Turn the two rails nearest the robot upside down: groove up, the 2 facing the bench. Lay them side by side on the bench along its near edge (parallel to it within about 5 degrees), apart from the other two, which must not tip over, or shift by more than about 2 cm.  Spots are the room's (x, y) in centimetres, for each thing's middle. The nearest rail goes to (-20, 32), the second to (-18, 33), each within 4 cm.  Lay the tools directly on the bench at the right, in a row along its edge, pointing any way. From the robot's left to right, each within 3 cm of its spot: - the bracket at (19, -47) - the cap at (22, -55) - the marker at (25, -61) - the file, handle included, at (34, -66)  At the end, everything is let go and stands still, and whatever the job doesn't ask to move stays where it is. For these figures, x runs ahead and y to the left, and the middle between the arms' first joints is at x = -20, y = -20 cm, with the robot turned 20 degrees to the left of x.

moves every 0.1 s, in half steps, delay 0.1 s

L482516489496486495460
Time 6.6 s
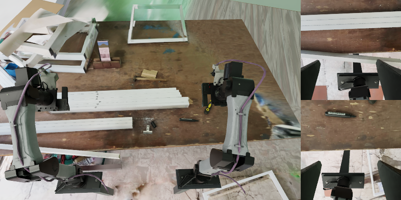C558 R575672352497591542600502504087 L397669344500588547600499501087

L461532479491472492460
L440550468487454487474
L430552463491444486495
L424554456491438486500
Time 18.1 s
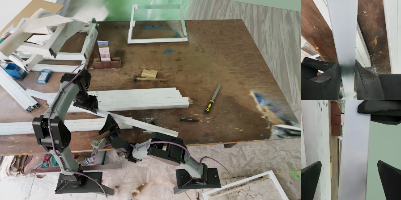C558 R445708353442503581496400501087 L427708360499600498529502596019

R451470542499494515500 L508494497
R458476525499494511500 L508494497
R463480521499494509500 L508494497
R474480515499496509500 L508494497
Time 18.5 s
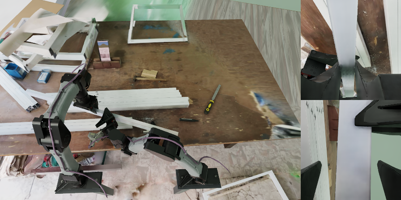C558 R439708361440501580500400501087 L427708360499600498529502596019

R480480509499498509500 L506494498
R484480503499498509460 L506494498
R484480501499498509460 L508494497
R486480503498498507460 L508494497
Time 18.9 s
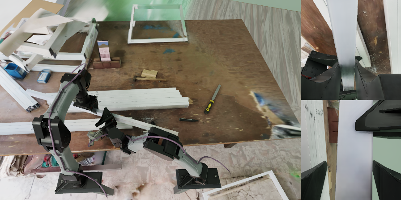C558 R438708363440501580500400501069 L427708360499600498529502596019

R488486502498500505460 L508492497
R490488501498500505460 L509492497
R490488501498500505460 L509490497
R490488501498500505460 L509492497
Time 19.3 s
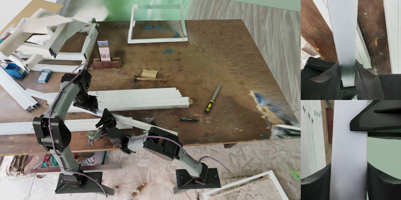C558 R438707363439500580501400500043 L426709360498600498529503596019

R490488501498500505490 L508492499501502497525
R490488501498500505490 L508492497501502497525
R490486501498500507490 L508492499503500497521
R490464501503500514490 L508492499
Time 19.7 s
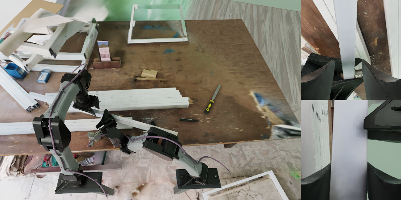C558 R438711363439504579497400503043 L426709360499600498529503596042

R492448501503500516490 L508492497
R492448501505500515490 L507492496
R492450501505500513490 L507492496
R494450500497500516490 L488484502507502496540
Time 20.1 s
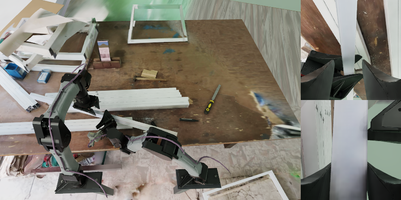C558 R437712363439505579497400504043 L427709360499600498529503596043

R493448498489500518490 L467476507511502494540
R494446496470500523490 L456464509525502492526
R494428494457502534490 L450458509537504490505
R492396494448504545490 L456454494540506488500
